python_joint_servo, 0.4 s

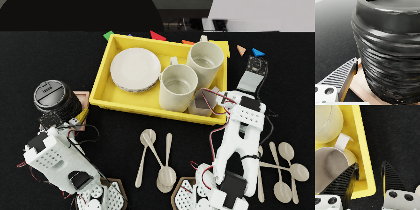R joints 21 -24 28 56 -86, 203 -208 108, 47 -17 -86, -34 -94 0, 21. L joints -47 22 73 -76 -97, 187 265 38, 72 63 -30, 61 -77 -16, 97. Camera -14 -1 559, 42 -3 -91, -1 -100 3
right.servo_j([0.363, -0.416, 0.488, 0.978, -1.493])
right.gripper.move(0.021)
left.servo_j([-0.824, 0.378, 1.274, -1.329, -1.699])
left.gripper.move(0.097)

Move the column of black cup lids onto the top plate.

right.servo_j([0.815, -0.210, 0.418, 1.092, -1.794])
right.gripper.move(0.022)
left.servo_j([-0.802, 0.486, 1.178, -1.378, -1.698])
left.gripper.move(0.087)
